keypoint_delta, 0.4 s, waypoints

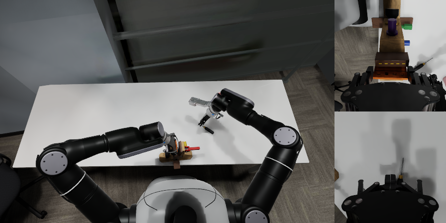R 186 1046 431, -22 97 3, 56 10 82, 0. L 17 902 240, 34 94 2, -10 2 99, 55. Camera 1159, -2 90 43, 100 2 0

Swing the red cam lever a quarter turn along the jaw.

R515438453453481488444484492 L500500500504499460496501540
